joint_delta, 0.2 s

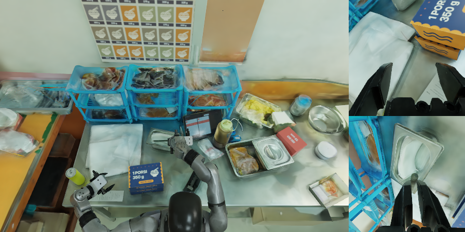R joints -137 -14 114 39 -105 -34 -42, 382 76 169, 49 26 -83, -85 -10 -52, 7. L joints 60 79 59 22 -56 -19 -79, 175 363 125, 64 -47 -61, -72 -63 -28, 59. Camera -124 37 1131, 57 3 -82, 5 -100 1

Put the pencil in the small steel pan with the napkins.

R529589673740428736353493 L500500500500500500500501
